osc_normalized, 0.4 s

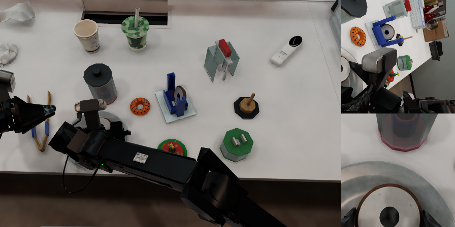R 330 186 33, 70 12 -71, 17 -99 0, 63. L 299 266 188, 40 -86 -33, -16 -42 89, 34. Camera 8 -6 737, 47 -1 -88, 1 -100 2

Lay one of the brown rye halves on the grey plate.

[-0.001, -0.004, -0.021, 0.000, 0.000, 0.000, -0.36, 0.000, 0.000, 0.000, 0.000, 0.000, 0.000, 0.24]
